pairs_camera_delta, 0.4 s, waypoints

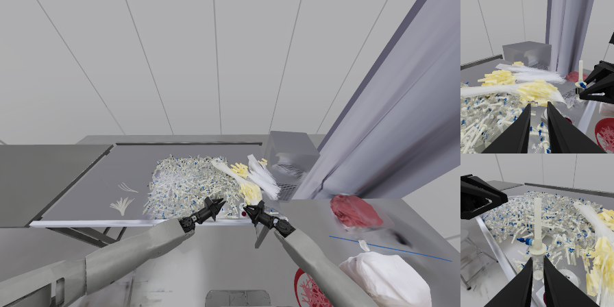R 89 310 735, -79 -26 56, 61 -45 65, 12. L -40 263 714, 77 -36 53, 63 55 -55, 19. Base. Camera 877, 0 -74 -67

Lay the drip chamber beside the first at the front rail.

R: position x=+29 y=+8 z=+9 rotation rx=-6.7 ry=+2.2 rz=-17.0 grip=-12 | L: position x=-15 y=-8 z=+30 rotation rx=-7.6 ry=-4.2 rz=+13.9 grip=+1 | base forward=+0 left=+0 turn_left=+0.0
